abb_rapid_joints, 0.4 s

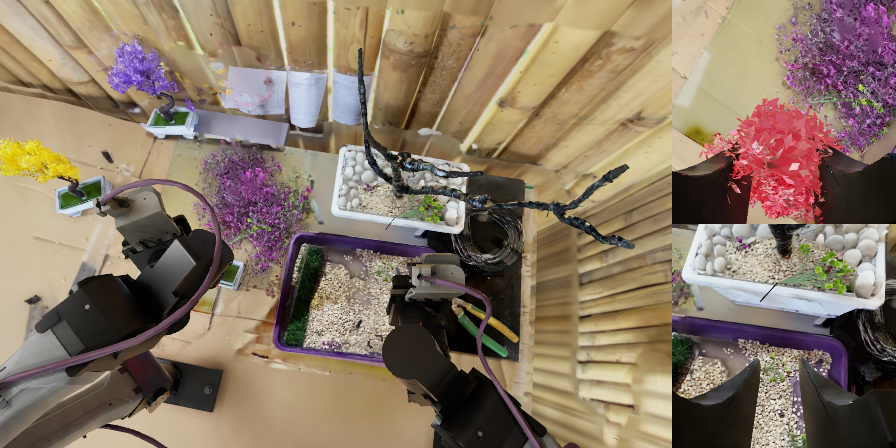R joints 59 66 45 -11 43 23, 257 -91 191, 90 17 -39, 19 -98 0, 29. L joints -35 62 55 -61 -46 -59, 230 272 181, 63 43 -64, 56 -83 -1, 35. Camera 150 1 763, 28 6 -96, 18 -98 -1
T_ROB_R: MoveAbsJ [58.6,66.1,44.6,-10.8,43.4,23.1], vmax, fine, tool0;
T_ROB_R: g_MoveTo 29.1;
T_ROB_L: MoveAbsJ [-35.3,61.7,55.0,-60.7,-45.9,-59.0], vmax, fine, tool0;
T_ROB_L: g_MoveTo 35.2;

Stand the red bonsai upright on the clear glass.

T_ROB_R: g_MoveTo 29.8;
T_ROB_L: MoveAbsJ [-35.5,61.8,55.1,-60.8,-46.1,-59.3], vmax, fine, tool0;
T_ROB_L: g_MoveTo 74.0;
